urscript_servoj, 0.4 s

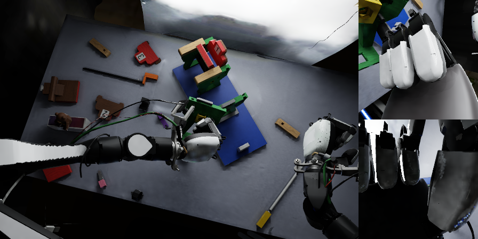R joints -30 -31 28 78 45 155, 404 -340 233, 20 -63 -75, -91 -40 9, 24, tips 44 99 70, 47 48 76, 26 78 11, 41 75 -2, 54 74 -18. L joints 25 -53 35 105 -8 34, 374 46 152, 32 13 -94, -2 -99 -15, 63, tips 37 -114 78, 38 -25 82, 23 -72 15, 36 -75 1, 52 -72 -12. Camera 174 47 985, 24 6 -97, 25 -97 0
servoj([-0.5174, -0.5415, 0.4924, 1.3638, 0.7786, 2.7054]) # right
rq_move(189) # right
set_thumb([0.044, 0.099, 0.070]) # right
set_index([0.047, 0.048, 0.076]) # right
set_middle([0.026, 0.078, 0.011]) # right
set_ring([0.041, 0.075, -0.002]) # right
set_little([0.054, 0.074, -0.018]) # right
servoj([0.4404, -0.9177, 0.6178, 1.8239, -0.1391, 0.5868]) # left
rq_move(85) # left
set_thumb([0.037, -0.114, 0.078]) # left
set_index([0.038, -0.025, 0.082]) # left
set_middle([0.023, -0.072, 0.015]) # left
set_ring([0.036, -0.075, 0.001]) # left
set_little([0.052, -0.072, -0.012]) # left

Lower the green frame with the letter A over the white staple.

rq_move(174) # right
set_index([0.047, 0.049, 0.075]) # right
servoj([0.4853, -1.2556, 0.5876, 1.8630, 0.4870, 0.6894]) # left
rq_move(201) # left
